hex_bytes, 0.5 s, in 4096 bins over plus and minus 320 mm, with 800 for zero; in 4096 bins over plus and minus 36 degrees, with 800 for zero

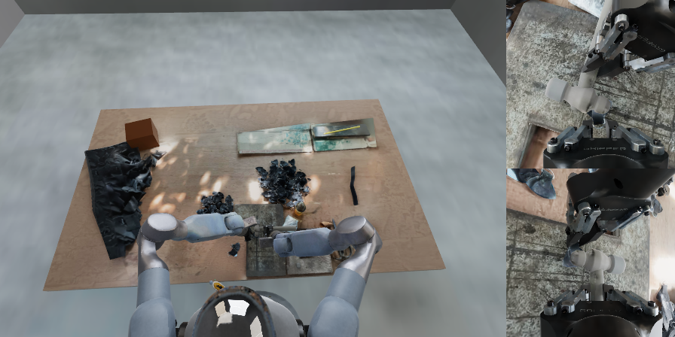R 58 1368 405, -25 84 49, -7 -52 85, 17. L -5 1388 374, 29 95 8, 28 0 -96, 19. Camera 1414, 0 87 50, 100 0 0

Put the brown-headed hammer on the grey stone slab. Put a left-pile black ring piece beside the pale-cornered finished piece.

8368897357F180A801FFF7FE7FE801800800800FFF
